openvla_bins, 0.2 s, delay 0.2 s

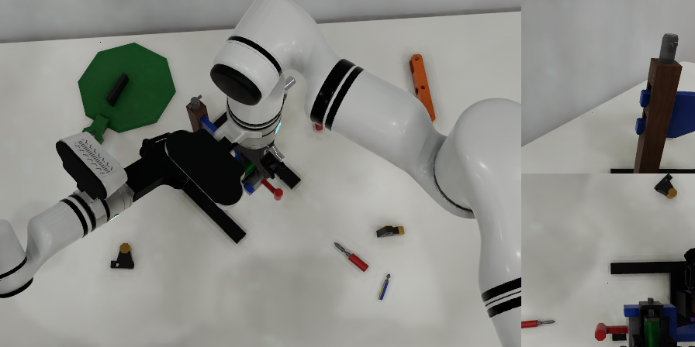R -9 -17 882, -1 27 96, -70 -69 18, 21. L -110 -40 999, 61 -45 65, 71 67 -21, 32. Camera 1038, 0 -29 -96

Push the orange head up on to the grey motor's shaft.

129 124 117 129 128 127 94 128 128 128 128 128 128 130
